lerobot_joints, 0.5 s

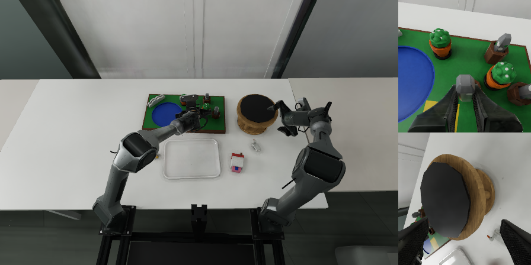R joints -26 97 -65 46 51 -2, 390 -361 158, 55 33 -77, -59 -50 -63, 99. L joints -42 125 -92 53 35 -90, 478 3 91, 73 -1 -69, 8 -99 9, 19. Camera -137 -21 907, 52 0 -86, 0 -100 0
{"right_j1.pos": -26.1, "right_j2.pos": 97.0, "right_j3.pos": -64.7, "right_j4.pos": 45.9, "right_j5.pos": 50.6, "right_j6.pos": -1.6, "right_grip.pos": 99, "left_j1.pos": -42.4, "left_j2.pos": 125.0, "left_j3.pos": -92.1, "left_j4.pos": 53.0, "left_j5.pos": 35.5, "left_j6.pos": -90.3, "left_grip.pos": 20}

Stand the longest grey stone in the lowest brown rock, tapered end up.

{"right_j1.pos": -28.4, "right_j2.pos": 99.4, "right_j3.pos": -65.6, "right_j4.pos": 50.0, "right_j5.pos": 53.7, "right_j6.pos": -2.6, "right_grip.pos": 100, "left_j1.pos": -42.7, "left_j2.pos": 127.5, "left_j3.pos": -93.0, "left_j4.pos": 61.8, "left_j5.pos": 33.6, "left_j6.pos": -91.2, "left_grip.pos": 8}
